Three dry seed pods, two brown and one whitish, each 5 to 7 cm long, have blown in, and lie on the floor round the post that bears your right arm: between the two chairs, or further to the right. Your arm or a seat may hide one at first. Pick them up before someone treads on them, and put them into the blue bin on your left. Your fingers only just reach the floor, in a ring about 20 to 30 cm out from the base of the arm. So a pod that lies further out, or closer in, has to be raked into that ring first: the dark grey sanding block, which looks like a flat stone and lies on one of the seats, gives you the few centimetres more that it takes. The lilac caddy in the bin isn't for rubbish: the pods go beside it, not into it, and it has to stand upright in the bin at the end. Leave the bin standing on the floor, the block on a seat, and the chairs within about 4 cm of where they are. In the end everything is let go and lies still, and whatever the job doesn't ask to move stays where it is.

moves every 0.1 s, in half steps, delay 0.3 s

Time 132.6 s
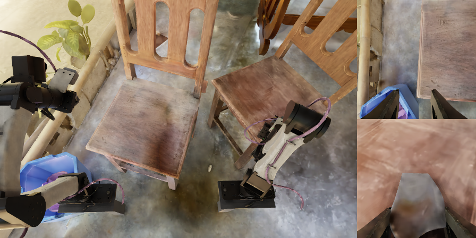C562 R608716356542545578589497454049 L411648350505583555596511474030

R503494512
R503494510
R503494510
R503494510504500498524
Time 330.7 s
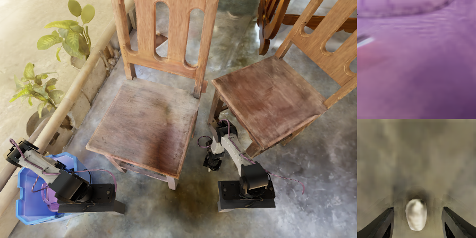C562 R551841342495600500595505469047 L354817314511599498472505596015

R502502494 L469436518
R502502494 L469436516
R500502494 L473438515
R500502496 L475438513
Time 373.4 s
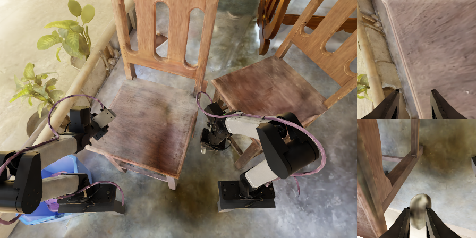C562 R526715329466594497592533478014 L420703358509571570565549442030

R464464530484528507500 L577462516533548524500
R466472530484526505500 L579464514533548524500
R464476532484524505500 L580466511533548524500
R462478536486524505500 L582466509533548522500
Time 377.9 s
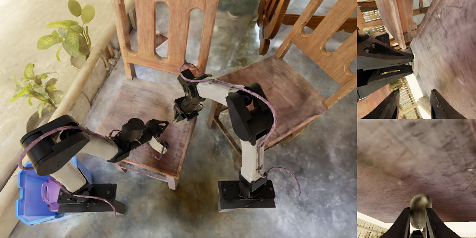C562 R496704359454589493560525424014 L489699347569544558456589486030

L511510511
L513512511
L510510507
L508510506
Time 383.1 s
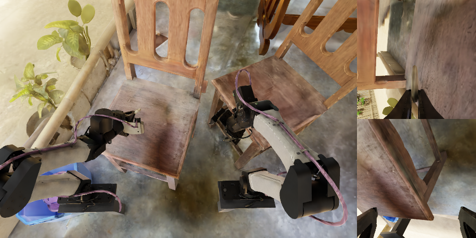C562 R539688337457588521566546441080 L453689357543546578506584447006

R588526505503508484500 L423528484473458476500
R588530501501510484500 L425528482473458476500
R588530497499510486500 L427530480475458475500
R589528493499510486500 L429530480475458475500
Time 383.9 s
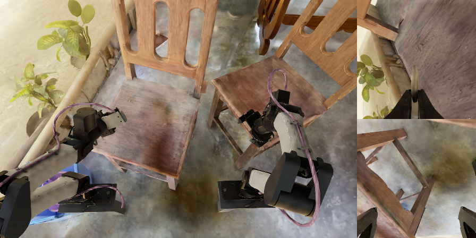C562 R568693340474592529558539429080 L432690358522554581547568443006

R584524473499508488500 L437530478481456473500
R582524467497508488500 L437530476483456473500
R580524462497508488500 L437532476483456473500
R579522456497508490500 L441532477483456475500
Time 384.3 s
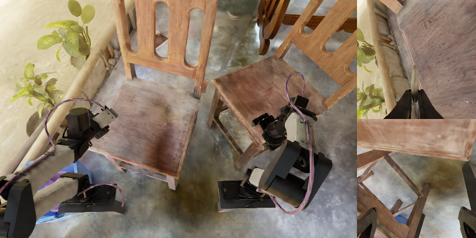C562 R582696337481594530552535422080 L422693357511559580565556449006

R577522452497508490500 L441534477485456475500
R573524448495508490500 L443536475485456475500
R569526448495506490500 L443534477485454475500
R563532445495504490500 L445534475487454475500
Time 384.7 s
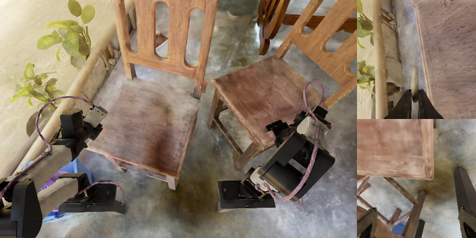C562 R595700331487595529544532416080 L412695355501563577581545462006

R561538443495502490500 L445532475487454475500
R553548443494500492500 L443528475491454475500
R547556441492498492500 L445528475491454475500
R539566442492494494500 L447526473493454476500
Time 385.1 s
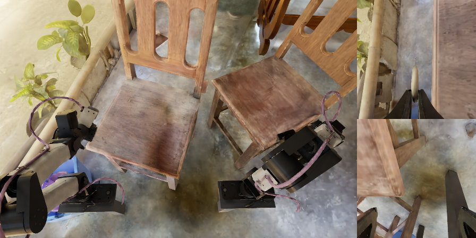C562 R606704322492596527537528411080 L404700353492569572592533478006

R535570446494492492500 L449526473493454476500
R533576450494488492500 L451524473493454476500
R531578454494486492500 L454526471493454476500
R530582460495484490500 L453524473495454478500
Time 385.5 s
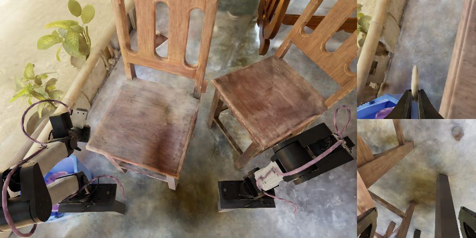C562 R615713312493597523534524409080 L394704350483574566598521502006

R530584464497484490500 L453522473495454478500
R526586467497482488500 L455520473497454478500
R526586469497482488500 L455520473497452478500
R523588475497480488500 L457522474497452478500
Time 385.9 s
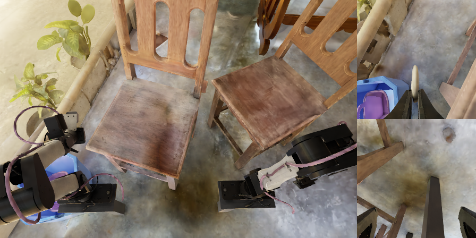C562 R618726306493598520537521410080 L386709346478579558597510523006

R525588477497480488500 L460524472495454478500
R523590481497478488500 L460524470495454480500
R523588481497478488500 L462524468495454480500
R527586483497478486500 L464528468495452480500
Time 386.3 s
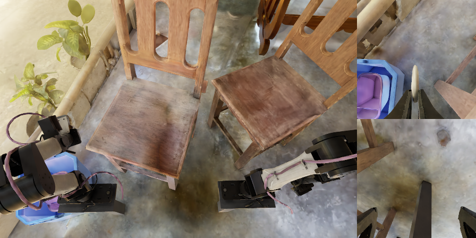C562 R620740301492598518544519412080 L379713342473583550589501545006

R533586484497478486500 L464530466495452480500
R535586484497478486500 L466530464495452480500
R531586484497478488500 L464528464495452480500
R525586483497478490500 L466528464495452480500
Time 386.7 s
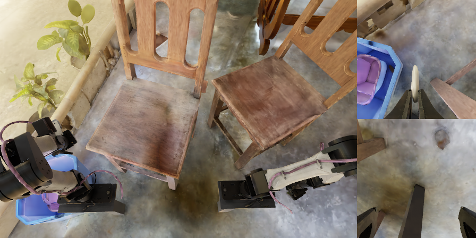C562 R620753299491598516551518416080 L374717338472586542579495562006

R519586481497478490500 L468530464493452480500
R515586481496478492500 L472532462493452480500
R513586481494478494500 L476534461493452480500
R513584481494478494500 L476536457491452479500
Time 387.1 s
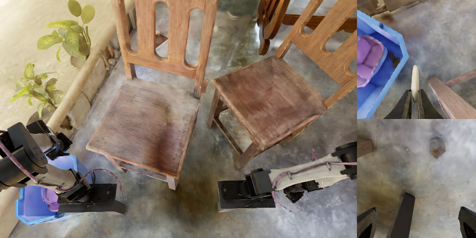C562 R625769297493599513560515421080 L367722333472590532559490580006

R511584481496478494500 L479538455491452477500
R505584478496480496500 L479538455489452477500
R501586478496480498500 L483538455489452477500
R499586480494478500500 L487538455489454477500
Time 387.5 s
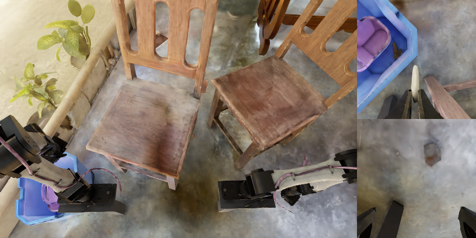C562 R627782295495599511566512426080 L363727329474593525541487590006

R497586480494478500500 L489540453487452477500
R495586480494478502500 L491542451487452475500
R491586477494478502500 L493542452485452475500
R485556481496484504500 L502530458489466481500
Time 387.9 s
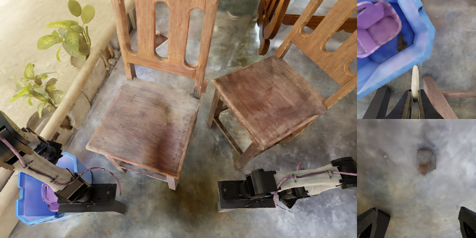C562 R630797292496600509573509432080 L358733324478596516518488598006

R481550483496486504500 L506528460487468481500
R485546485498486504500 L510526461487470481500
R481554485498486506500 L506528460487470479500
R475540487498490506500 L512520465489478483500
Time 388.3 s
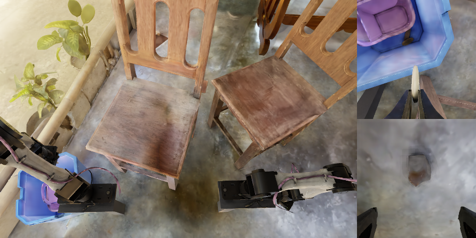C562 R632809290497600506578507438080 L354739320484598509498490599006

R469530488498490508500 L514518465489480485500
R470528490498492508500 L518516467489482485500
R474530491498492508500 L516518467489482485500
R473528488498492508500 L516516467489484485500
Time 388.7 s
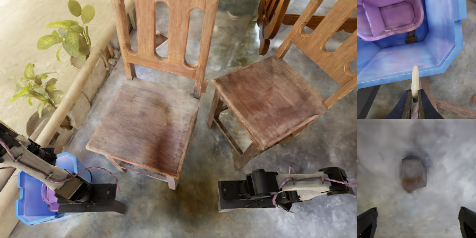C562 R634816289498600506581505442080 L352742318487599506486492599006

R467524488497494510500 L516514469489486485500
R467522490497494510500 L518514469489486485500
R467522490497494510500 L520512469491486485500
R469522490498494508500 L520512469491486485500
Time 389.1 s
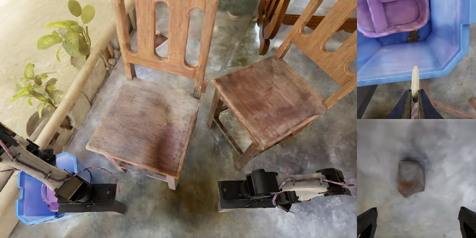C562 R635820288498600505583504445080 L351744317490599504479494598006

R466518492498496508500 L522510471491490487500
R464512492500496508500 L521508475491492489500
R466508494500498508500 L523506477491494489500
R468506494500498508500 L523506477493496490500
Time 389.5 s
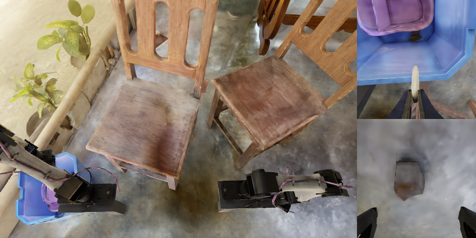C562 R635822287498600504584504446080 L350745316492600502474496597006

R468506494500498508500 L523504477493496490500
R468504494500498508500 L523504477493496490500
R470504496500498508500 L521504477492496492500
R478502497 L517504483494498494500
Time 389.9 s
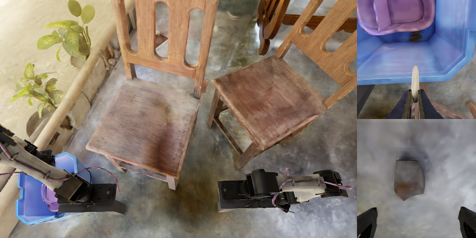C562 R634823287497600504585504447080 L350745315492600502473496596006

R486502499 L513504487494498496500
R492500500 L511504491
L506502492
L504500496
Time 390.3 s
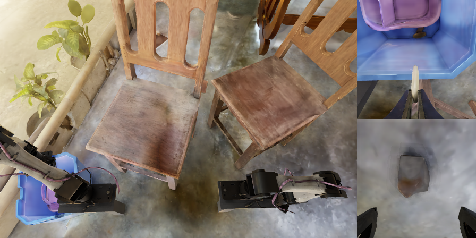C562 R632823286495600504585506447080 L352746314495600500472499596006

hold
hold
hold
L498498502
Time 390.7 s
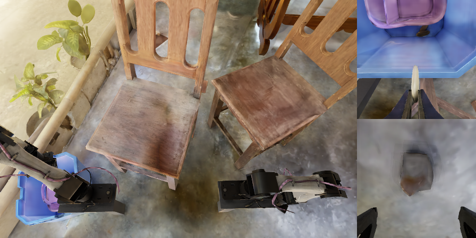C562 R631824286494600504585507448080 L353746312497600498471501596006

hold
L498498504
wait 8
L494516504502500500500
L492532508504502498500
L493560512504502496500
L495578514506502492500
L495586516507502490500
L495588518507502490500
